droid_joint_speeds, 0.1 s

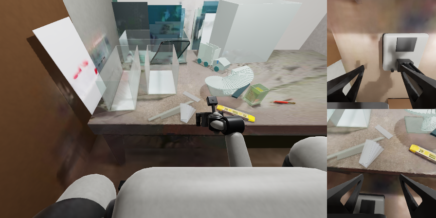R joints 23 10 -6 -143 1 71 2, 494 -165 117, 72 5 -69, 7 -100 1, 89. L joints 57 29 10 -124 10 58 -4, 138 257 -175, 9 0 -100, 0 -100 0, 89. Torso joints 678. Base. Camera 62 60 630, 70 0 -72, 0 -100 0

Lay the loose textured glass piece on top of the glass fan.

[0.00, 0.00, 0.00, 0.00, 0.00, 0.00, 0.00, 0.01, 0.00, 0.00, 0.00, 0.00, 0.00, 0.00, 0.00, 0.00, 0.000, 0.048, 0.017, 0.00]
